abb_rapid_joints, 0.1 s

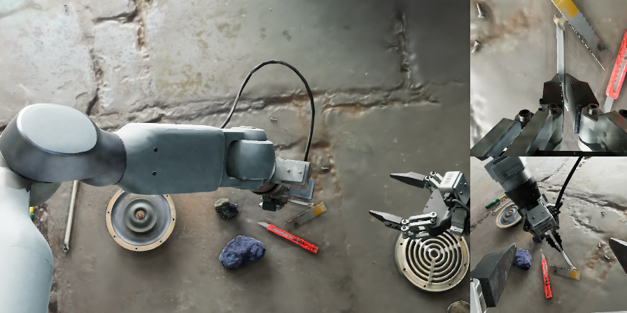R joints -71 29 7 84 48 1 -56, 357 -239 237, 29 84 -46, 83 -46 -33, 86. L joints 1 -81 90 -66 -46 28 20, 371 -88 37, -3 -30 -95, -99 11 0, 7. Camera 136 -5 1332, 24 2 -97, 8 -100 0
T_ROB_R: MoveAbsJ [-71.0,28.6,6.7,84.1,47.6,0.6,-56.3], vmax, fine, tool0;
T_ROB_R: g_MoveTo 86.3;
T_ROB_L: MoveAbsJ [1.3,-81.2,90.3,-65.5,-45.6,28.0,20.5], vmax, fine, tool0;
T_ROB_L: g_MoveTo 6.5;

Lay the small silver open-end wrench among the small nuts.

T_ROB_R: g_MoveTo 86.9;
T_ROB_L: MoveAbsJ [0.0,-78.6,90.5,-68.2,-45.3,28.1,20.2], vmax, fine, tool0;
T_ROB_L: g_MoveTo 0.0;
